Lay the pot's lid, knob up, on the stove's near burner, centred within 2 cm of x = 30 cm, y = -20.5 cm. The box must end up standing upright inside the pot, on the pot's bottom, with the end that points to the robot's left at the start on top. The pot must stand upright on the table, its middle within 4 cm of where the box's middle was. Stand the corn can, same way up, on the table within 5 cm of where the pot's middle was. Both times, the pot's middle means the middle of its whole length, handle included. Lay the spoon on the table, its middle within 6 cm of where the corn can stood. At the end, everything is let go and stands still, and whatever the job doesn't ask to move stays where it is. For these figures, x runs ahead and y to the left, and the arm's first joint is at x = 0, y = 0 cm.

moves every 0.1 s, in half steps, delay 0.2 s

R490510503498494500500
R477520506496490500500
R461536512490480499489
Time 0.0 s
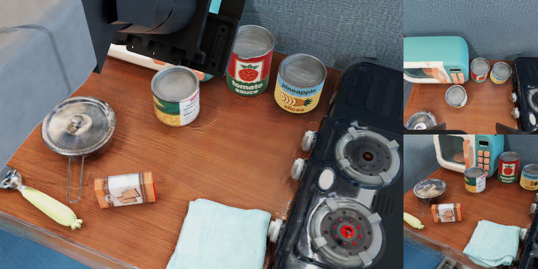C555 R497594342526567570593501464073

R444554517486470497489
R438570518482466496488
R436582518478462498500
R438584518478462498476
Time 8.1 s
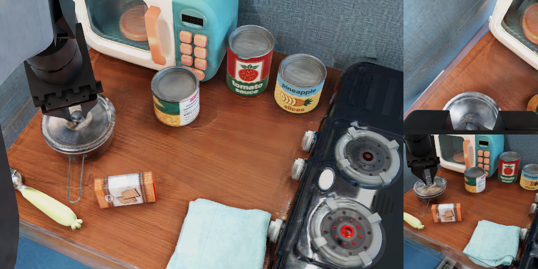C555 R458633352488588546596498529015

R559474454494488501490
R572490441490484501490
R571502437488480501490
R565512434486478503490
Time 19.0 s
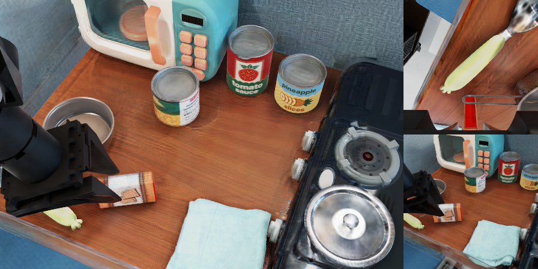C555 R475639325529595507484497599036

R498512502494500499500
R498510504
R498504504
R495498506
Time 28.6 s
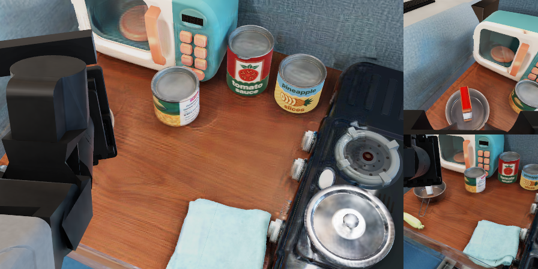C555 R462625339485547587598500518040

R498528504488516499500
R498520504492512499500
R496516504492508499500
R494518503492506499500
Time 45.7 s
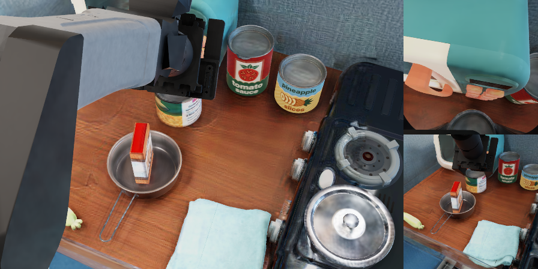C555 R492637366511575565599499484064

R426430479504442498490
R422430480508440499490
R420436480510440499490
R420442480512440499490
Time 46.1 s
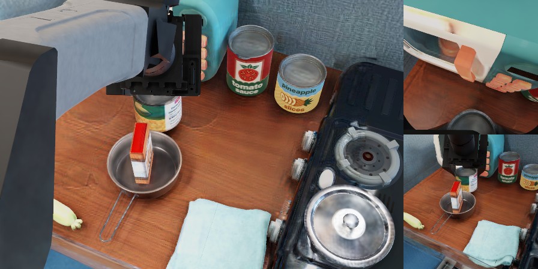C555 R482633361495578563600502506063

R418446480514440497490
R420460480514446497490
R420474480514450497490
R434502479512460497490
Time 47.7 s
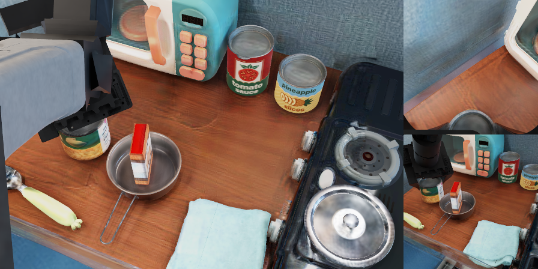C555 R459637352466575557587502549063

R494498497504496498490
R496498496502496498514
R496498496502496498511
R496498496502496498511
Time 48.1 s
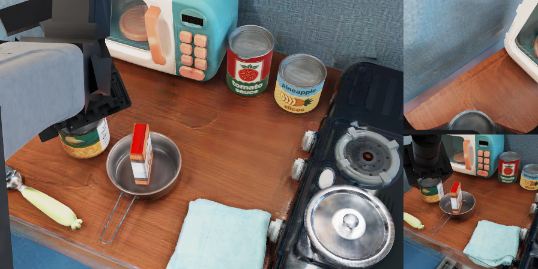C555 R459637352466574558587501550063

R496496498
R500490504
R501488506
R501488506
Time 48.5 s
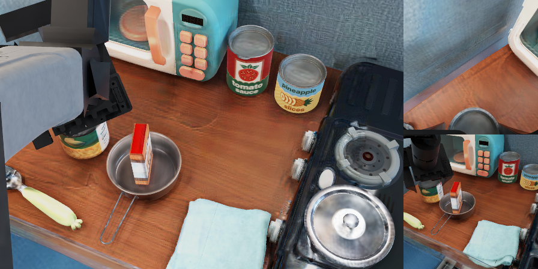C555 R458639351465575556586501551074

R499490506
R500492504
R500494504
R500496504
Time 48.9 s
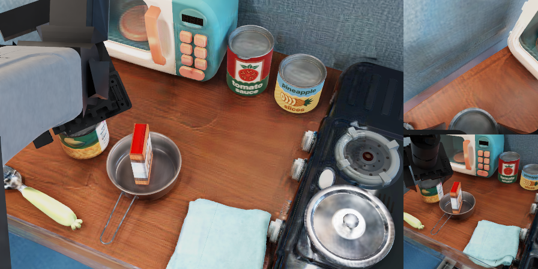C555 R458638351466574557586500551074

R500496504
R500496504
R500498504
R500498504
R500498504
R500496504
R500498504
R500498504
R500498504
R504484496506502501500
R509470489512504499500
R510454459512498497500
R511452429509492495500
R502478402493482491500
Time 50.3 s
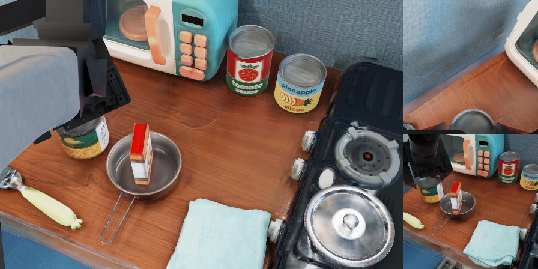C555 R458632351466570563586496551074

R495510387475474490500
R485532386463466488500
R479538389459462486500
R484528418469472491500
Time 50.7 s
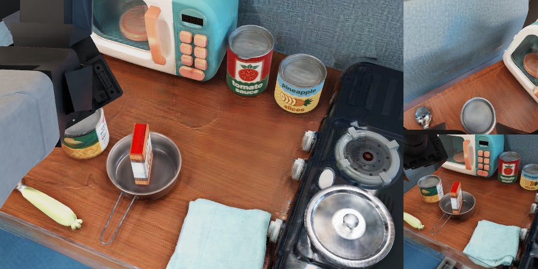C555 R458624340463570560580491560074

R478514440479470490460
R474510453485468488460
R479510464487474491474
R483518472489478491495
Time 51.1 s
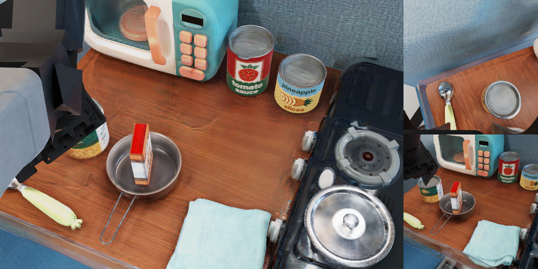C555 R454627331459579546569494572039

R488526479489482493510
R488530483489484493500
R489532485489486493500
R493528487489490493500
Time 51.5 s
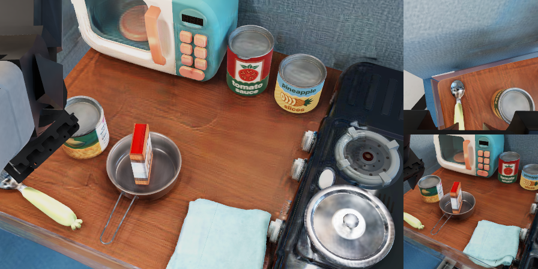C555 R451627329456581540560493580035

R497528486489492493500
R497530486489492493500
R499532486489494493500
R499532486488494495500
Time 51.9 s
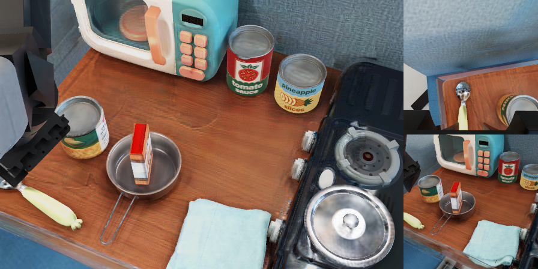C555 R449629328455582536555494583035

R505528486488498495500
R507526489490500495500
R507522489490500495500
R507522489492500495500
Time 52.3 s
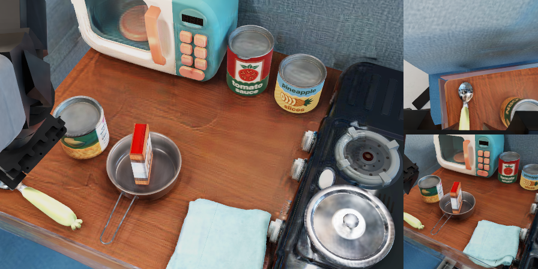C555 R448630328455582534553495585035

R507522489492500495500
R507522489492500495500
R507522489492500495500
R505518488492500497500
R503512490494500497500
R503506492
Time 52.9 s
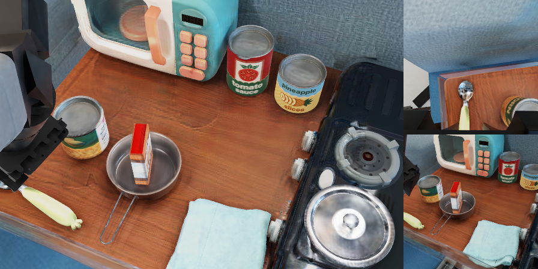C555 R448632328456584532553496585035

R501502494
R500502496
hold
hold
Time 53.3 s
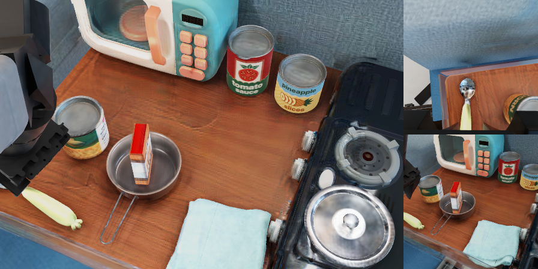C555 R449633327456585531553496585035

hold
R498514496494502499500
R499530494486502499500
R499530494486502499500
R500532496486502499500
R500524498490504501500
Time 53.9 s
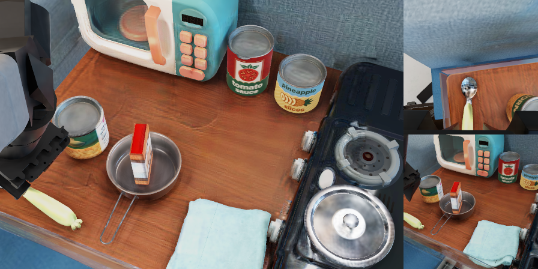C555 R449636326457587526552501585035

R498524498490504501500
R498522500490504501500
R498518502492504501500
R498516504492504501500
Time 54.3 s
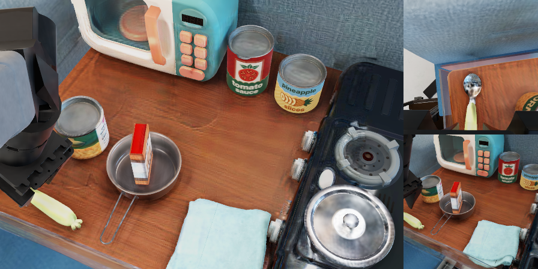C555 R449640324458588520552506585035

R498516504494504501500
R497514506494504501500
R497508508
R497502510
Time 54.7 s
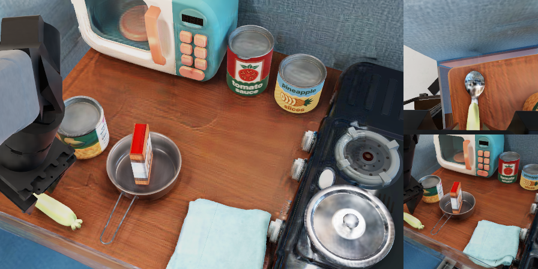C555 R449643323458590516552510585035

R497496512
R497496512
R497496512
R497496512
R497496512
R497496512
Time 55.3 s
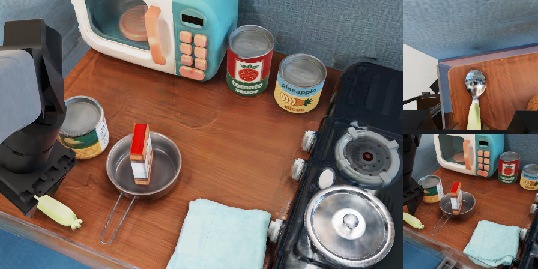C555 R449644323458590514553511584035

R497496510
R497494508
R497494508
R499496506
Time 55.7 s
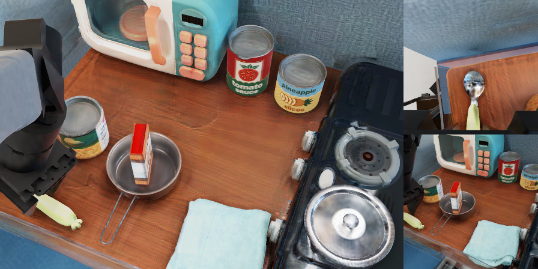C555 R449644324458590515554511583035

R500498504
hold
hold
hold
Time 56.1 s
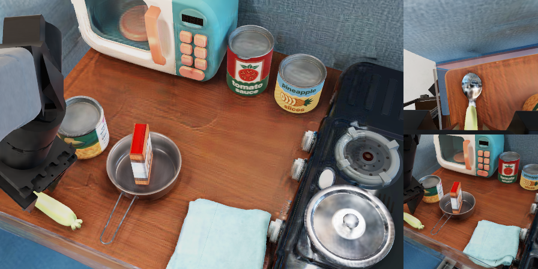C555 R448644325458589516554510584035

R498500498500500500465
R498500498500500500465
R500500498500500500479
R500500498500500500485
R500500498500500500485
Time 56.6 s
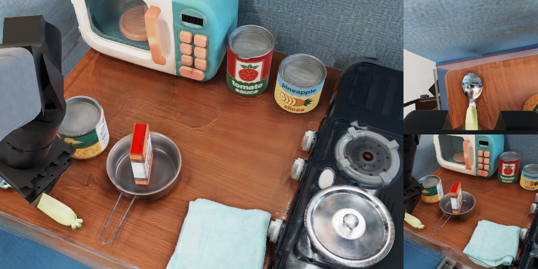C555 R448644325458589516554510584016

R500500498500500500485
R506484501
R512470503
R524440496494496499490
R535416489490494499490
R549406493490492499490
R553410491490488501490
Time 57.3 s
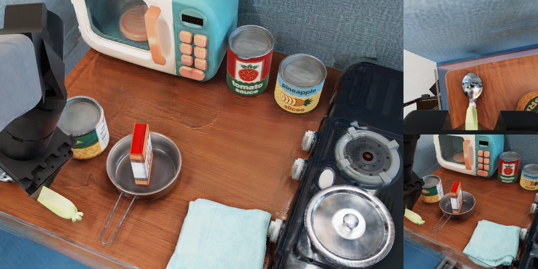C555 R451637327458589516554511583016

R555430497490488501490
R554448507490490501490
R553468515490490501490
R556476524492492501490
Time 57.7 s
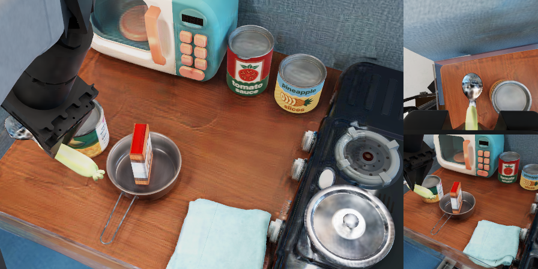C555 R460623332458589517553509584016

R559482530496492500490
R561488534496494500490
R561496538498494500490
R560502540498494502490
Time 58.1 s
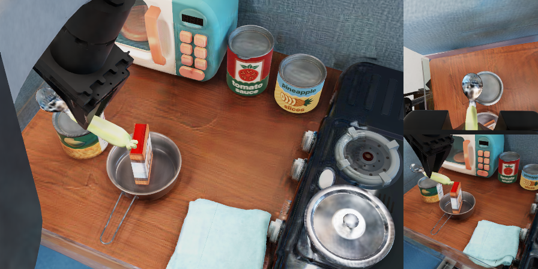C555 R470619339458589516553510584016

R560512540498494502490
R560518542498494500490
R556530540500494500490
R554538539502494500490
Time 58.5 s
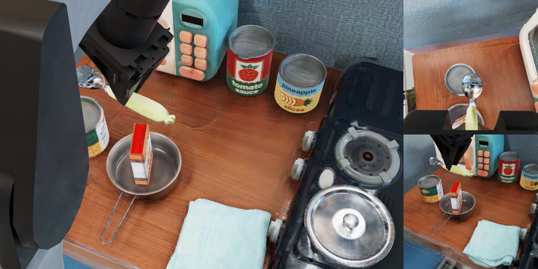C555 R480620348458589517554509584016

R551552533
R549560533504496498490
R534544523504496498490
R525544516
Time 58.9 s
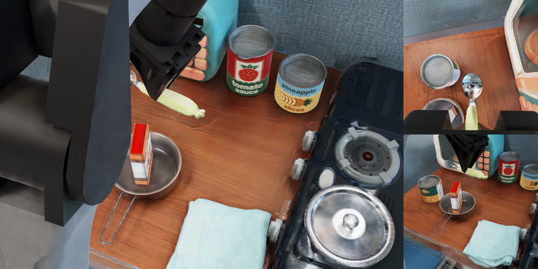C555 R488627354458589516553510584016

R519546508
R518554504
R514550497
R512546497496498502490
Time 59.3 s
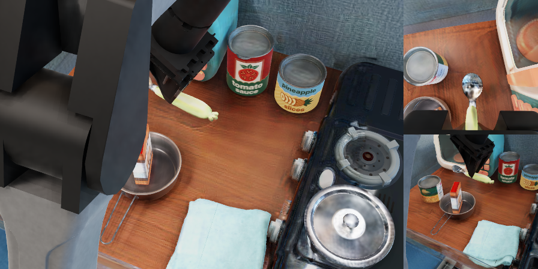C555 R491632356458589519553507585016

R509540495
R509538495
R507538491
R507536491496498502490
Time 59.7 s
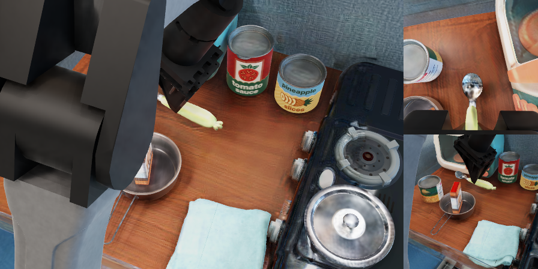C555 R492637356458589518553508585016

R505534490494500501490
R505534488494500501490
R505532486494500503490
R503528486494500503490
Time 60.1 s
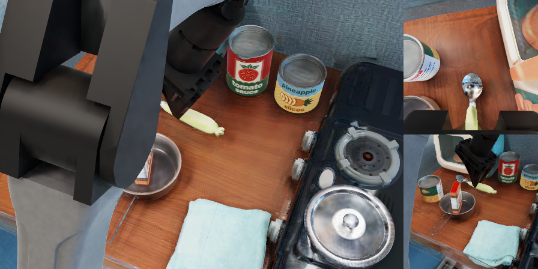C555 R493640356458589518553508585016

R503522488
R501518490496498502519
R499516490496498502519
R499516490496498502518
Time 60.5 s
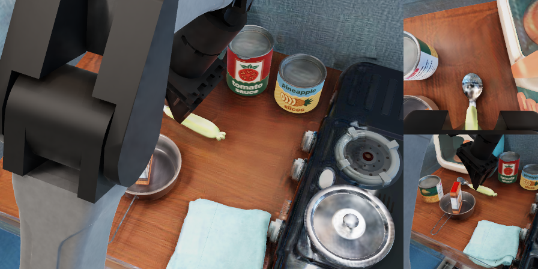C555 R494641356458589517553509584016

R501516490
R501512494
R502506496
hold
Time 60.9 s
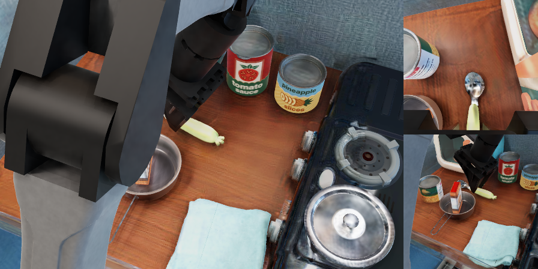C555 R493643355457589515553511584034

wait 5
R506482497
R515468491
R526436476498498500500
R535404467498498502500
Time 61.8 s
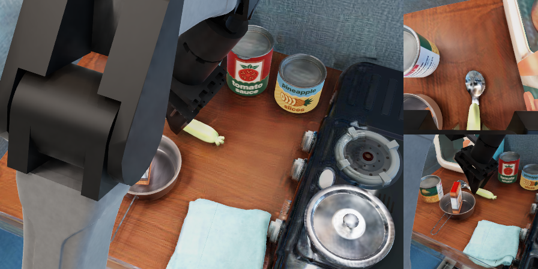C555 R494643354457589514552512584034

R537392469
R533394469
R521414474500496500500
R512432479500496498500
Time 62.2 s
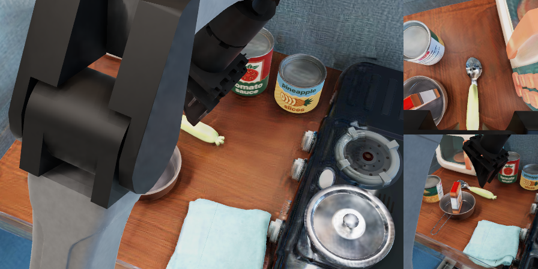C555 R502632351456589515553512584034

R502456484
R497470488
R499476494
R500476498
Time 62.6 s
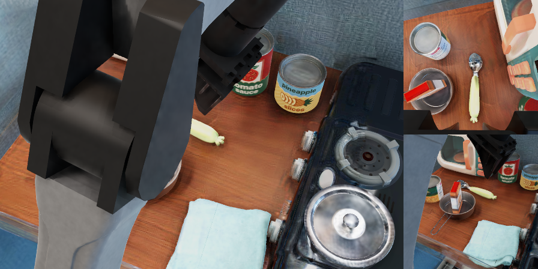C555 R503626349456589514552513584034

R502476500
R502476500
R502478500504500496500
R502484500
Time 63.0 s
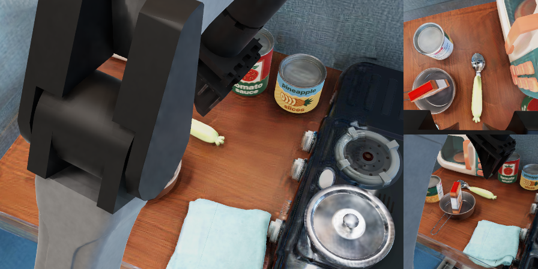C555 R503626349455588514552513584034

R502486500
R502488500
R502492500
hold
